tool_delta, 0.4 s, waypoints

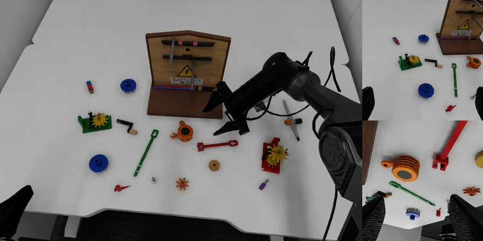R 87 597 345, -59 80 -9, 36 16 -92, 62. L -305 430 119, 26 47 84, 97 -13 -23, 100. Camera 702, 0 87 50, 100 0 0

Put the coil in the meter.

R501478572493492524499
